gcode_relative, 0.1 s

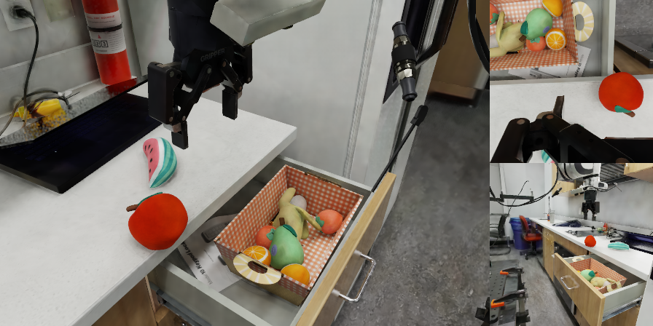R 604 151 380, 5 1 -100, -4 100 1, 88. Camera 319 425 610, 52 -63 -58, -77 -63 0

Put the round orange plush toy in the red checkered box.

G91 G1 X-0.5 Y0.2 Z0.1 A0.0 B0.1 C0.1 S88.2
